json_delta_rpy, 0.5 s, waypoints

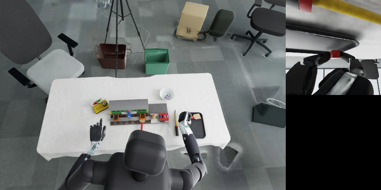R 422 -343 34, 36 -70 -61, 89 45 1, 14, tips 17 22 127, 21 68 146, 6 39 86, -11 34 83, -29 33 81. L 296 264 161, 83 13 -55, 52 20 83, 53, tips -36 -2 127, -36 79 145, -11 34 85, 6 36 82, 22 39 80. Camera -10 -12 1197, 46 2 -89, 7 -100 2

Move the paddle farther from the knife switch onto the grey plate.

{"right": {"position": {"x": 0.5, "y": -1.6, "z": -14.0}, "rotation": {"roll": 0.1, "pitch": 0.0, "yaw": -0.3}, "grip": 0.00, "thumb": {"thumb_x": 0.1, "thumb_y": -0.5, "thumb_z": 0.0}, "index": {"index_x": 0.0, "index_y": 0.1, "index_z": 0.0}}, "left": {"rotation": {"roll": 0.0, "pitch": 0.0, "yaw": -0.1}, "grip": 0.62, "thumb": {"thumb_x": -0.1, "thumb_y": 0.7, "thumb_z": 0.1}, "index": {"index_x": 0.1, "index_y": -0.5, "index_z": 0.0}, "ring": {"ring_x": 0.0, "ring_y": 0.0, "ring_z": -0.1}}}
